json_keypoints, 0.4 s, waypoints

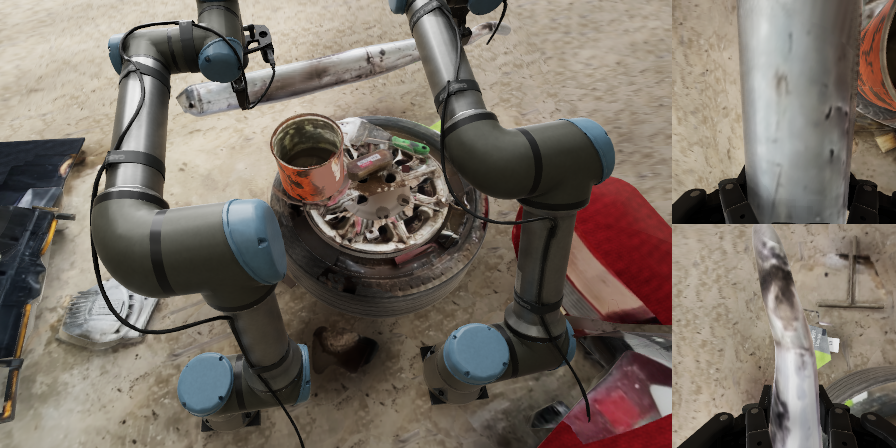R 769 -384 387, 20 -20 -96, -97 -21 -15, 44. L 644 180 377, 20 4 -98, -95 -22 -20, 74. Camera -160 11 1053, 51 -3 -86, -10 -99 -2
{"right": {"points": [745.3, -360.1, 502.3, 799.4, -377.3, 391.9, 738.0, -390.9, 382.3]}, "left": {"points": [620.3, 175.1, 494.3, 599.5, 170.3, 367.2, 689.2, 190.5, 386.5]}}

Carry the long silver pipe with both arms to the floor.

{"right": {"points": [794.6, -340.1, 428.6, 835.9, -366.4, 318.4, 812.6, -368.0, 312.7]}, "left": {"points": [750.2, 209.5, 419.9, 759.0, 210.2, 297.2, 810.3, 214.0, 312.7]}}
